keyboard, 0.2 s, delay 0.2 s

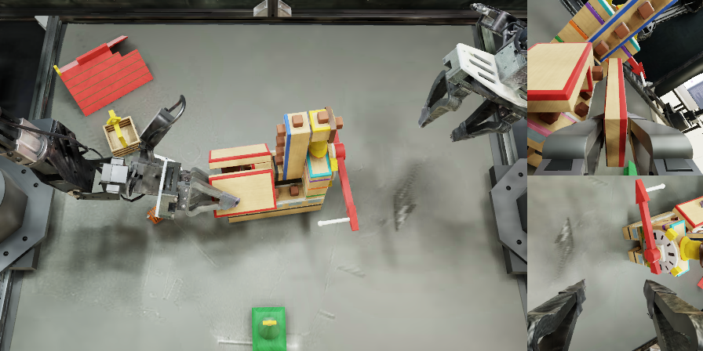R 241 617 328, -47 87 -10, -88 -46 13, 53. L -48 727 266, 98 18 -5, 10 -76 -64, 15. Camera 839, 0 92 38, 100 0 0

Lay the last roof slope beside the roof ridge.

L> d1 r1 w1 x15
